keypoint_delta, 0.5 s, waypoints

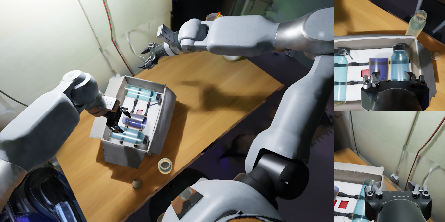R -121 641 525, -71 67 21, 15 -15 98, 72. L -175 725 242, 28 96 -4, -29 5 -96, 67. Camera 963, 0 92 39, 100 0 0

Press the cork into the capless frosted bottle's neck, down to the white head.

R500500500501499504499501496 L504525335474505509478507499
